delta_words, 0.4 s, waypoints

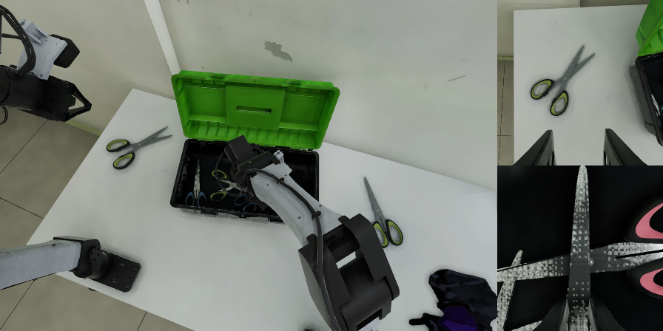R 31 699 239, 9 98 19, 69 8 -72, 15. L -329 402 317, 15 87 46, 94 1 -34, 33. Camera 718, 0 91 42, 100 0 0

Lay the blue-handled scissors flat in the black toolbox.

R left 5 up 31 away 12 tipaway 4 tipleft 1 close 15 L right 0 open 1
